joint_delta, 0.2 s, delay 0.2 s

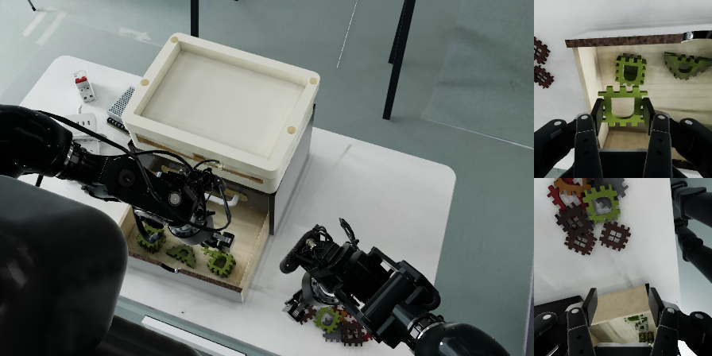R joints 76 -47 -13 97 -118 32 23, 315 -190 136, 8 32 -94, -95 32 3, 61. L joints -101 1 31 -83 -3 -6 33, 347 9 147, 16 -17 -97, 4 99 -17, 47. Camera 7 -235 1115, 47 17 -86, 35 -94 0

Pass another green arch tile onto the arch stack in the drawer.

R524595398431366564516499 L611385547650560483491490
